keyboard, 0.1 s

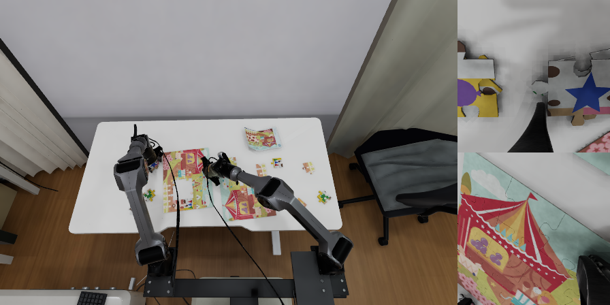R -133 1127 536, -37 88 31, 47 47 -75, 0. L -387 1125 578, -1 100 1, 55 0 83, 61. Camera 1144, -2 87 50, 100 2 0

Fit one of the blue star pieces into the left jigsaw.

L> f1 x4
